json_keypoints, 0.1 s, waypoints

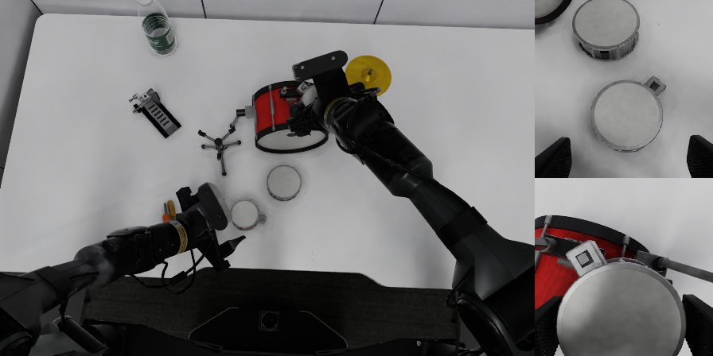R 426 -58 185, 52 15 -84, 38 -92 7, 76. L 231 101 61, 35 -53 -77, -84 -55 -1, 75. Camera 100 16 864, 27 2 -96, 6 -100 0
{"right": {"points": [363.7, -76.0, 285.4, 408.2, -13.6, 181.4, 444.5, -101.9, 188.0]}, "left": {"points": [188.6, 165.3, 153.5, 191.1, 75.1, 61.2, 271.0, 127.1, 61.7]}}

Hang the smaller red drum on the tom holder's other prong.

{"right": {"points": [351.6, -78.3, 304.8, 397.3, -15.8, 201.5, 432.9, -104.0, 207.9]}, "left": {"points": [193.4, 157.6, 143.2, 196.0, 67.1, 51.2, 275.8, 119.4, 51.4]}}
